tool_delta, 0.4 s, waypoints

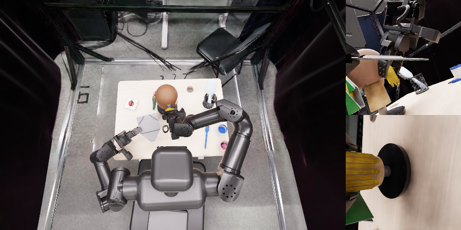R -11 1130 430, -14 74 66, -98 0 -21, 57. L -194 1115 303, 84 -16 51, -11 88 45, 2. Camera 1270, 1 94 33, 100 -1 0

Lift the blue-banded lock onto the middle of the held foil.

R513499477501539499496 L501500497500500500498
